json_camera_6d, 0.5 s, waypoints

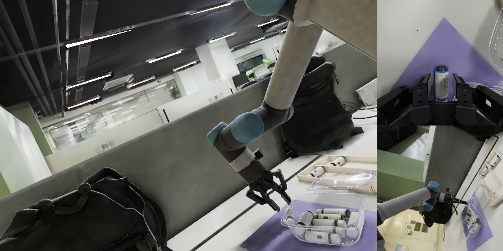R 281 235 784, 67 74 -6, 67 -63 -38, 33. Camera 435, -40 -91 -7
{"arm": {"position": [0.281, 0.235, 0.784], "rotation": [0.323, -0.212, 0.923, 0.672, -0.635, -0.381], "gripper": 0.033}}

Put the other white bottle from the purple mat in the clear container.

{"arm": {"position": [0.295, 0.251, 0.782], "rotation": [0.322, -0.210, 0.923, 0.671, -0.637, -0.379], "gripper": 0.033}}
